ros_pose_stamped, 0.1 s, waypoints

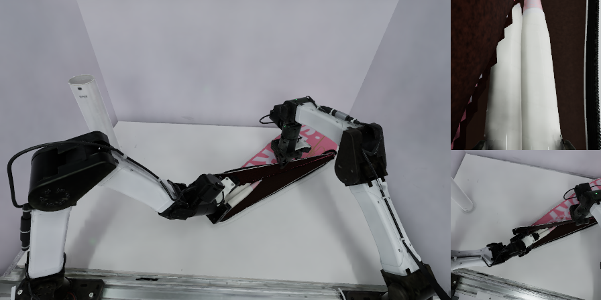R 443 -198 64, -1 0 -100, 90 43 -1, 2. L 285 14 32, 57 -46 -69, -72 -67 -15, 50. Camera -174 7 670, 75 1 -66, 3 -100 2
right_pose: {position: {x: 0.4435, y: -0.1977, z: 0.0636}, orientation: {x: -0.534, y: -0.845, z: 0.001, w: 0.003}}
right_gripper: {position: 0.0017}
left_pose: {position: {x: 0.2848, y: 0.0135, z: 0.0325}, orientation: {x: 0.830, y: -0.393, z: 0.384, w: 0.093}}
left_gripper: {position: 0.0497}

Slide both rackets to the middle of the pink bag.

right_pose: {position: {x: 0.4422, y: -0.1986, z: 0.0635}, orientation: {x: -0.528, y: -0.849, z: 0.001, w: 0.004}}
right_gripper: {position: 0.0000}
left_pose: {position: {x: 0.2779, y: 0.0181, z: 0.0254}, orientation: {x: 0.838, y: -0.398, z: 0.365, w: 0.081}}
left_gripper: {position: 0.0448}
